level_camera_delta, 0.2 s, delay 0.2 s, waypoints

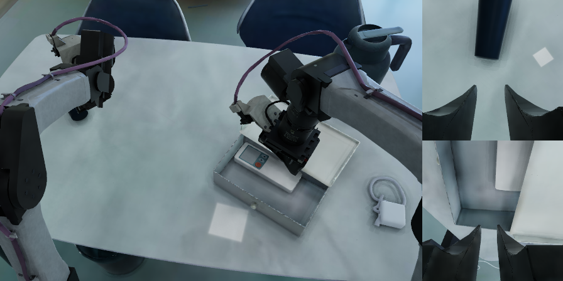R 154 632 359, -14 99 4, 55 5 83, 19. L -328 648 562, -57 62 55, 75 11 65, 33. Camera 766, -2 83 56, 100 3 0

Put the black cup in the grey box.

R538490491505492506512 L485507518491508488517
